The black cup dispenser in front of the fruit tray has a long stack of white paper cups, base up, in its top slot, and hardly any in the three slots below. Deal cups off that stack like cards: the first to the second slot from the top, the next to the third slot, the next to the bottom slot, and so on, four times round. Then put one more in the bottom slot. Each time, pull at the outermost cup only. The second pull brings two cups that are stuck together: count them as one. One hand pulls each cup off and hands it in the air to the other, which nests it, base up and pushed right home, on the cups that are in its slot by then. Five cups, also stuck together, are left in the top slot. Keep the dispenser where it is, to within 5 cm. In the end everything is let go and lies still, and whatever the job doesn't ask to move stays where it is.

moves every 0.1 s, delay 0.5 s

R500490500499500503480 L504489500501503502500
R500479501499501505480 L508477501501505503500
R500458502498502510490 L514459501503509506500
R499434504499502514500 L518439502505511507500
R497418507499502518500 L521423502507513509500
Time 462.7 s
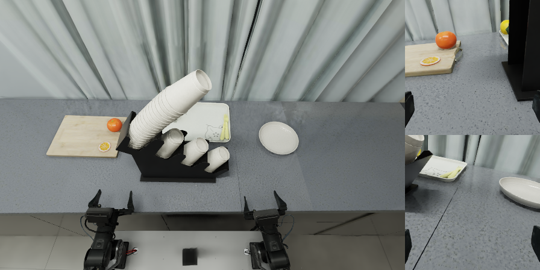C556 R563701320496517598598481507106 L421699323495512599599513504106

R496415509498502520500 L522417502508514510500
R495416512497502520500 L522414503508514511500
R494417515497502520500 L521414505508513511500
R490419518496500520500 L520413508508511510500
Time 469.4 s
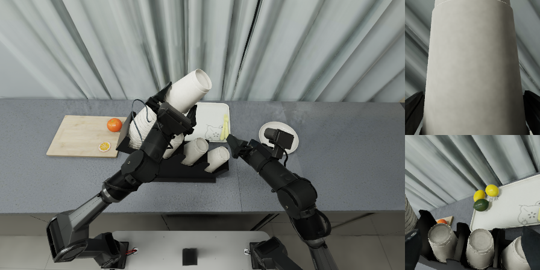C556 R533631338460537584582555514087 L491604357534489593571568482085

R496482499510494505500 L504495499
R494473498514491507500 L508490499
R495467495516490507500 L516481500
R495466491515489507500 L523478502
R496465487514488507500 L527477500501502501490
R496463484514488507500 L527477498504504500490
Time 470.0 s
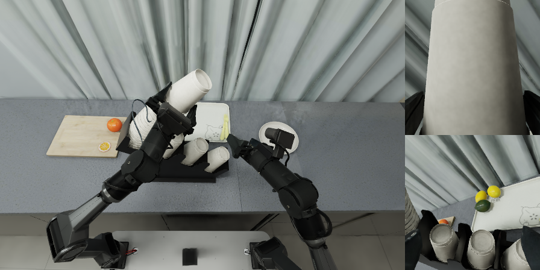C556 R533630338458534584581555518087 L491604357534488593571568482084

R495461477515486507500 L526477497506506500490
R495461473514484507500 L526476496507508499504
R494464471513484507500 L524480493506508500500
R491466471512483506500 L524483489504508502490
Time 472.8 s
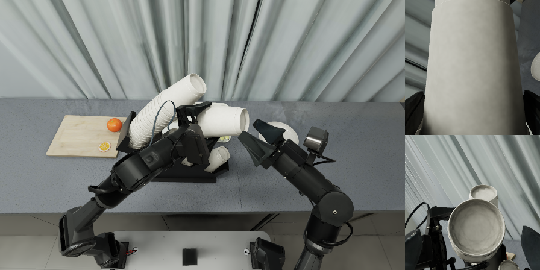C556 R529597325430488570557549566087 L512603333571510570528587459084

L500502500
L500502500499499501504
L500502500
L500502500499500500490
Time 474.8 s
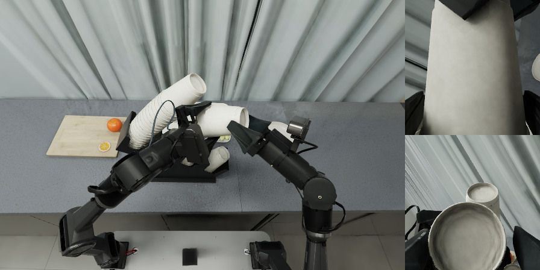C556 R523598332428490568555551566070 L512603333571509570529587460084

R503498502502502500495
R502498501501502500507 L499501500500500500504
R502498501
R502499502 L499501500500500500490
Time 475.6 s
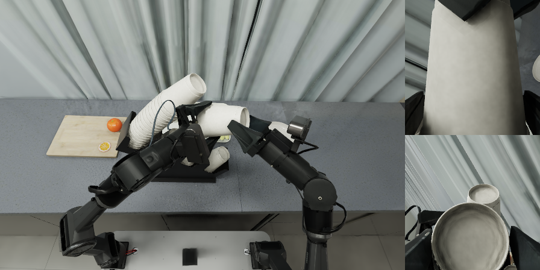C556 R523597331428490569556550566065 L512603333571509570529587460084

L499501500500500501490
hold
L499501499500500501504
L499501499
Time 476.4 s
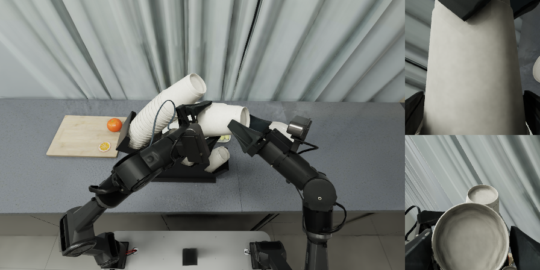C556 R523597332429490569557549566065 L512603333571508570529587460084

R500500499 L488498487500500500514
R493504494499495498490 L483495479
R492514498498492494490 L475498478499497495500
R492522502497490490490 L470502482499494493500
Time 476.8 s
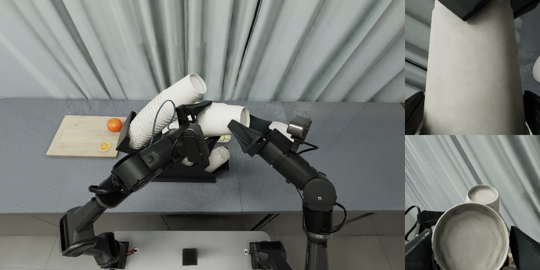C556 R523597332429489570557549566065 L512603333571509570529587460088

R487536511497486485490 L469508493499489490500
R483549520496483481490 L471512501500486489500
R476556529496482480490 L474513513500482486500
R470558532495481480490 L477513521502479485500
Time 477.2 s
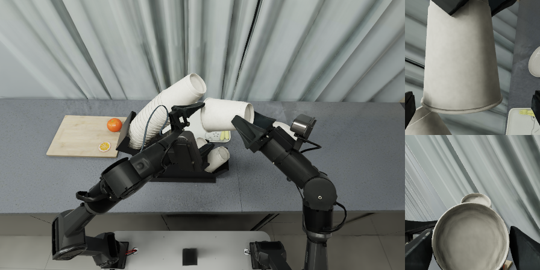C556 R525596334432488572559549564064 L506603328571511569526588460104

R461553533496481481490 L482510530503476483500
R454547528497481482490 L486507536504474483500
R450534522499482485490 L492503534504476485500
R449524516500483488490 L498502531504479488500
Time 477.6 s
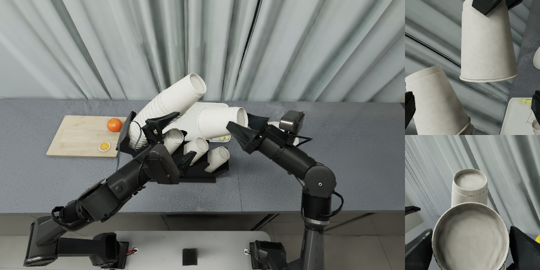C556 R523606338423501564559539570064 L493605324563505577539584463104

R457514506501486492490 L503504522503485494500
R465506497502489495490 L506504514503490498500
R480497488502492498490 L505503509503493501500
R490489483503494500490 L504503508503494502500
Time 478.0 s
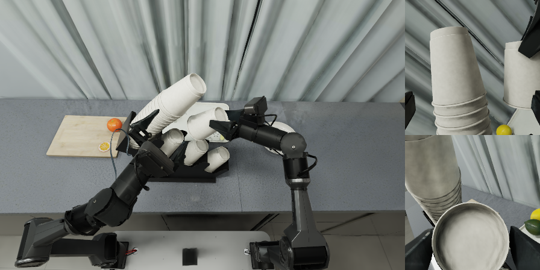C556 R511626356416523550555533577064 L485607332543494590562574475104

R497484481503496502490 L505504507502494503500
R498483479503496502490 L505504507502494503500
R498484479502496502490 L504503506502496502500
R498484479502496502490 L501500503502498501500
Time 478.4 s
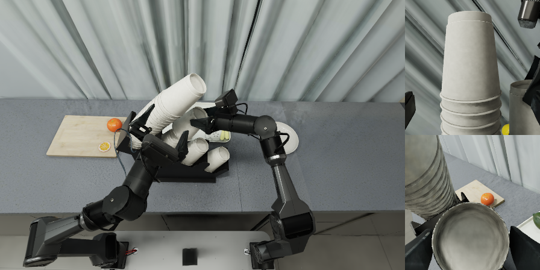C556 R497636364414534539549529582064 L484606338531490594572568484104

R498485480502496502490 L499498502
R499488483502497502490 L499499501
R499493490
R499498496
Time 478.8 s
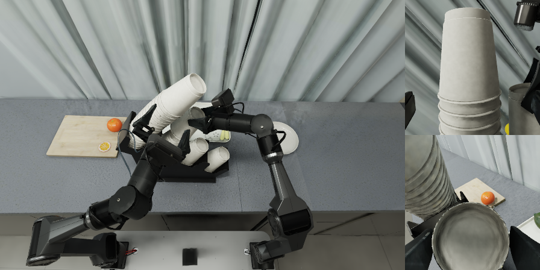C556 R496636365414535538548528583064 L485608339528489595571569487104

R499503501
R500504502
R500503502
R500503502
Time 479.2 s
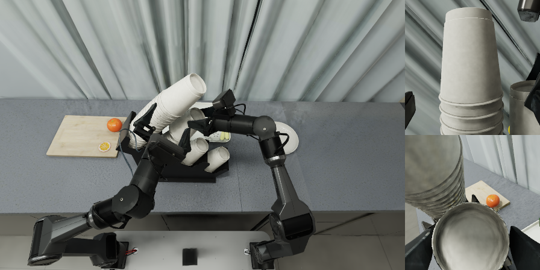C556 R496632361413532537545527585064 L485607340526488596571569489104

R500503502
R500503502
R500503502
R500502502
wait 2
R493510501
R486519501499500499490
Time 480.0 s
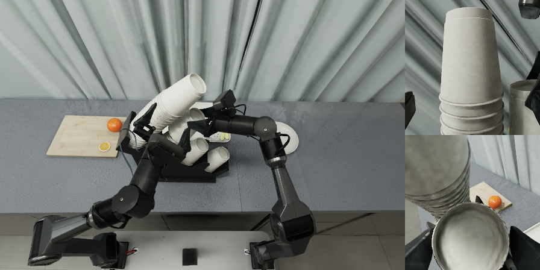C556 R496632360412532536545527585064 L485607340526488596571570489104

R478529502
R474533501
R475537502
R477536501
R482528500
R485520499
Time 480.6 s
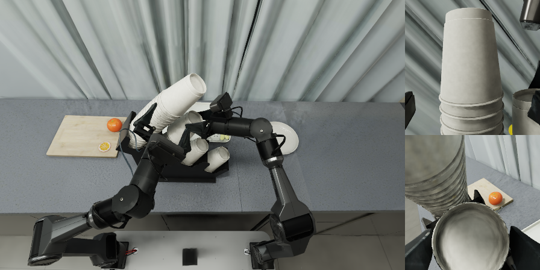C556 R493637360412533535545528585064 L485607340527488596571570489104

R489513498
R491509498
R495504497
R498500497
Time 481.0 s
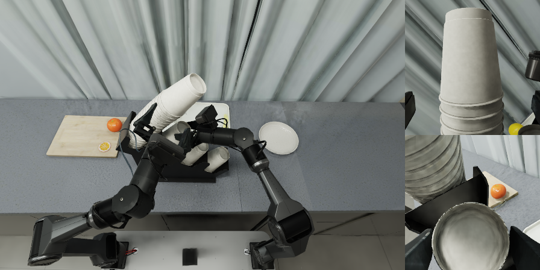C556 R484651361412534535545529585064 L485607340527488596571570489104

R498500496
R498500496
R498500496
R499500496
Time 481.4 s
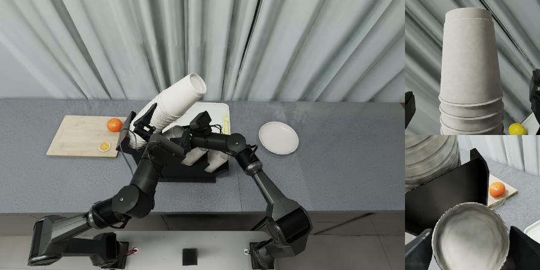C556 R480656361413533536546528585064 L485607340527488596571570489104

R499500497
R499500497
R500500497
R500500497
R500500498
R500500498
R500500498
R500500498
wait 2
R500500499500500500522
R500500499500500500522
R500500500500500500514
hold
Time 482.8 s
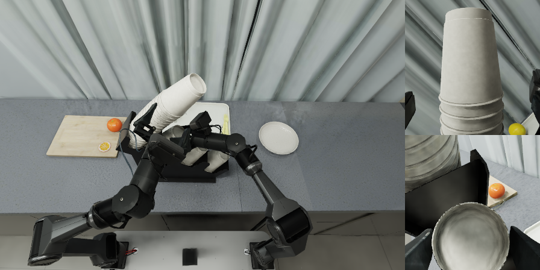C556 R480656361413532537546527585064 L485607340527488596571570489104

R501498502
R501498501
R501498501
R504494501
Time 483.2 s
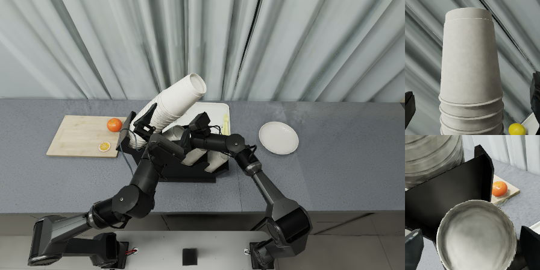C556 R479657360412533535544527585084 L485607340527488596571570489104

R508491501
R519486497 L501500506
R527481493 L502499513500499499500
R536488483 L507497527
R540499475 L511495538
R532507477 L512494536
R521507484 L510494529
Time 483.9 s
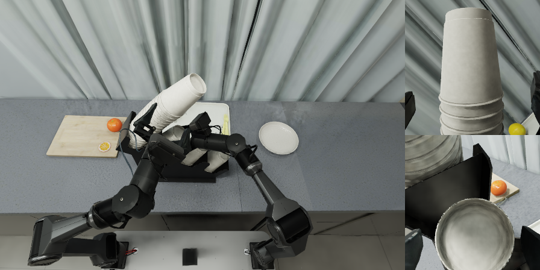C556 R481657360413534535545527585085 L485607340527488596571570489104

R510505493 L507493518500502497500
R504504498 L504492512500502497500
R500503501 L501492505500502497500
R499503501497500501500 L499493501500502497500
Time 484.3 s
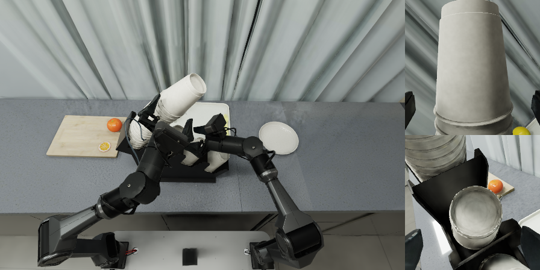C556 R493653354413533536545525585085 L487607350525488596571570491104

R499503501497500501500 L498493498500502497500
R499503502497500501500 L498493497500501497500
R499503502 L498493497500501497500
R499503502 L497493497500501496500
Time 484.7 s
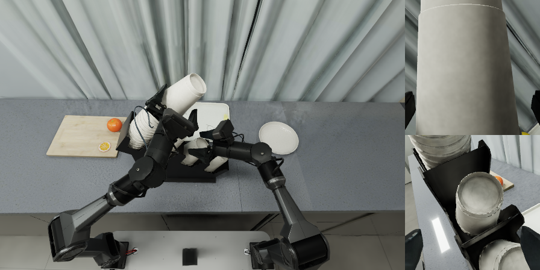C556 R497653351413533537545524586085 L489607358525488596570571490104

R499502502 L498494497500501497500
R499503502 L498496497
R500502502 L498496497
L499497498
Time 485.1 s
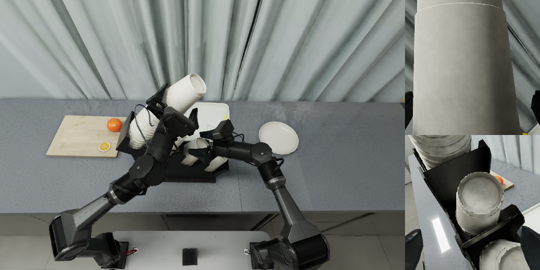C556 R497653351413533536545525586085 L490607358525488596570571490104

L499497498
L499498498
L499499499
hold
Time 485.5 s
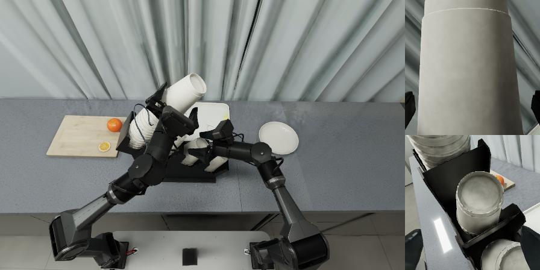C556 R497654351413533536545527585085 L490606358526488596571569490104

hold
hold
hold
L501501500500500500471
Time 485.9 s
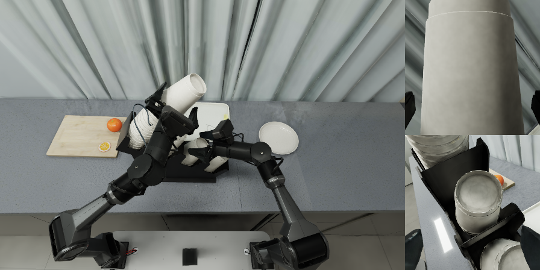C556 R497654351413533536545527585085 L489606358526488596572569490104

L501501500500500500471
L501501500500500500483
L501501500500500501493
L501501500500500501493
L500501500500500501493
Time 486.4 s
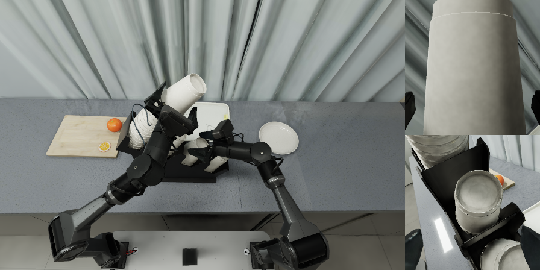C556 R497654351413533536545527585085 L489605358526488596572568489098

R505494498500503504500
R510488497500506507500
R523474492500510511500 L504496500
R534461489501513514500 L507492500
R543452486501515516500 L514482500
R546449484500516517500 L520477501
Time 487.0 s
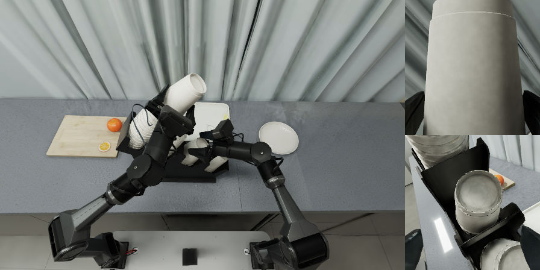C556 R497654351413533536545527585085 L489605358526488596572568489083

R547449483499515518500 L523474500501501499490
R546450483498514518500 L523475499502502499490
R546450484498514517500 L523474494506505499490
R546448485498514517500 L524472490509508499490
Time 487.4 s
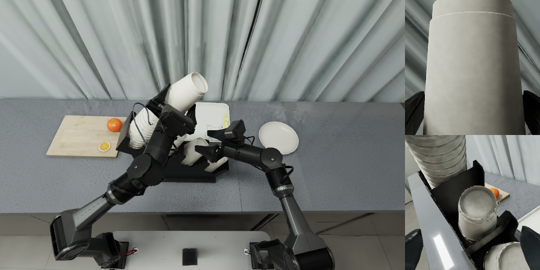C556 R505645349414522546551532580085 L491603357526487596572569489083

R543450487499513517500 L521473491508508499490
R540453490498512517500 L519474493506507499490
R529464498498510513500 L523484490504507503490
R520474505498507510500 L528495486502508507490
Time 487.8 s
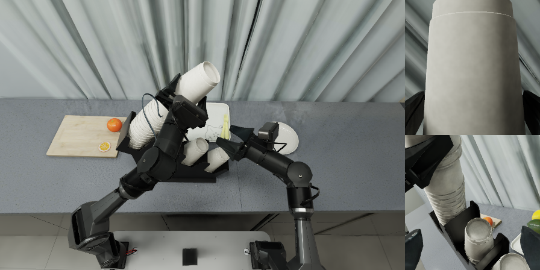C556 R522627343421506561557543570085 L498595357527485595572568490083

R512487509498505507500 L537513482502511513490
R509494512498504505500 L542526479502513518490
R509498514498504504500 L539539481502515519490
R510499514499504503500 L531543482503515518490
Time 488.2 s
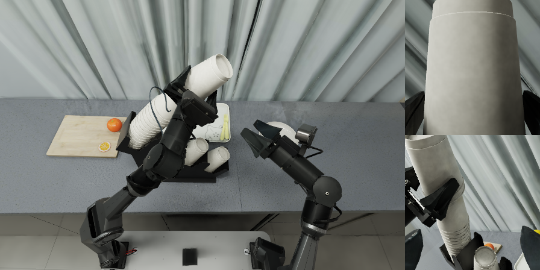C556 R536610337431493572559553561085 L505587355533478592572569491083

R510501515499504502500 L516532487503513512490
R510501515499504502500 L506520491503511508490
R510501515499504502500 L498503494503507502490
R508501511499503501500 L494493495502504498490
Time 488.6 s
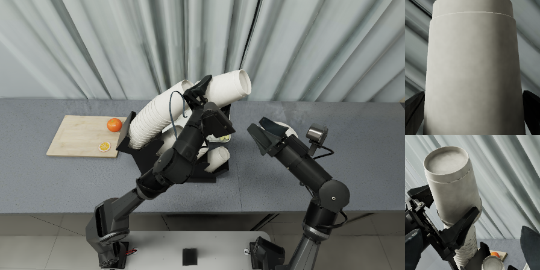C556 R537605335434489574558556560085 L517596350545486588556581484083

R506501508 L493488496501502496490
R504502506 L494487495501502496490
R502502504 L494487496500502496490
R501501502 L494488496500502496490
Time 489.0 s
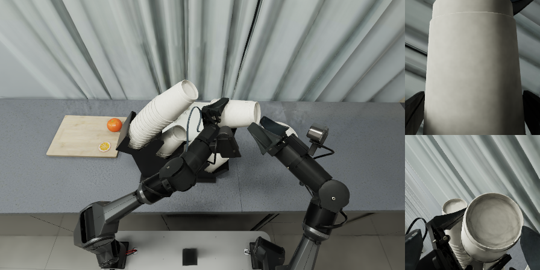C556 R537605335434488575557556559085 L525612346558495581537591479083

L495489497500502496490
L497491498501501497504
L499495499
L500498499500500499490
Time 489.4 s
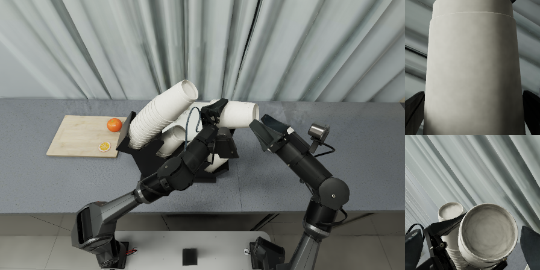C556 R539605337436488576558557558085 L524613346559495581536591480083

hold
hold
hold
hold
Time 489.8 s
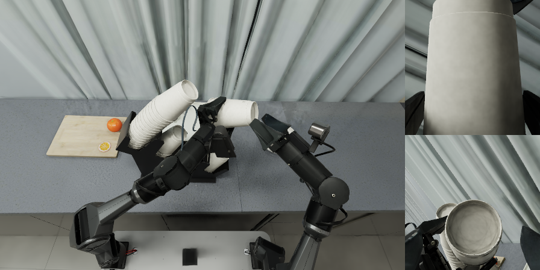C556 R539605338436488576558557558085 L523610346560493580538590479083

hold
R493498506500500500495
R486497513500501500495
R485497516500501500494
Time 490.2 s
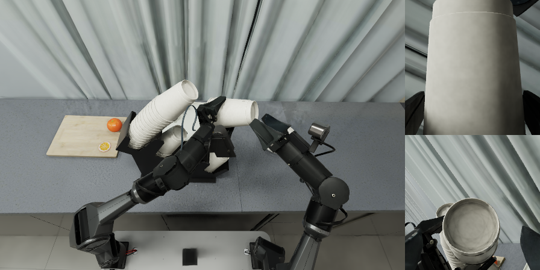C556 R539605338436488576558557558085 L523609345560493580539590479083

R489498516500502500494
R495498509500502501494
R498498504500502501494
R501497500501502500494
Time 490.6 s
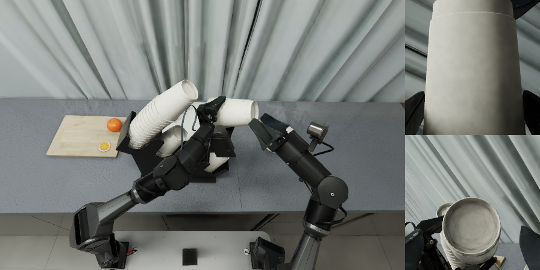C556 R537605338435489576558557558082 L523609345560492580539590479083

R502498499500502500494
R502498499500502500494
R503499500500502500494
R503500500500502500494
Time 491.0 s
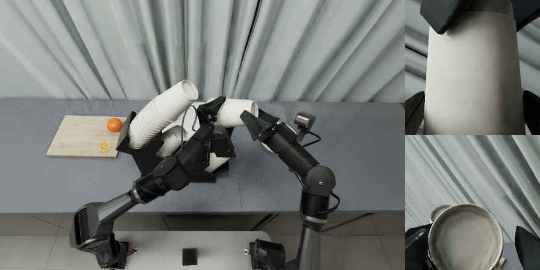C556 R533605344435489575558557558074 L523610345559493580539590479083

R503499500500502500494
R503499500500502500495
R503500501500501500507
R502499501
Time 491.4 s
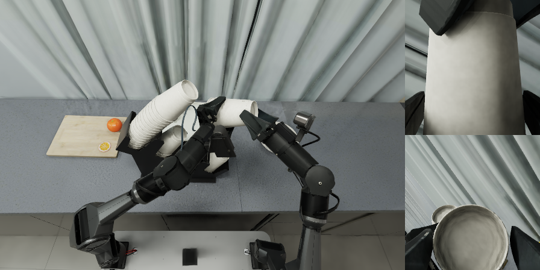C556 R533605344435489575558557558066 L523610346559493580539590479083

R502500501
R502500501
R502500501500501500490 L499500499500500500523
L497500497500500500523
